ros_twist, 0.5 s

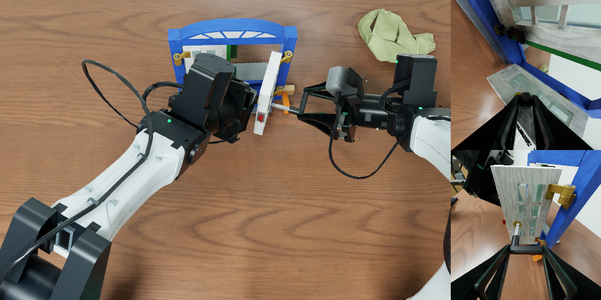R 399 -111 142, 28 90 -33, 96 -28 4, 47. L 403 -5 156, 55 -52 -65, 67 -20 72, 19. Camera 34 36 901, 34 0 -94, 0 -100 0

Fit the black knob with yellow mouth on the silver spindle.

right_twist: {linear: {x: 0.000, y: 0.001, z: 0.000}, angular: {x: 0.00, y: 0.00, z: 0.00}}
right_gripper: {position: 0.003}
left_twist: {linear: {x: 0.000, y: 0.000, z: 0.000}, angular: {x: 0.00, y: 0.00, z: 0.00}}
left_gripper: {position: 0.000}
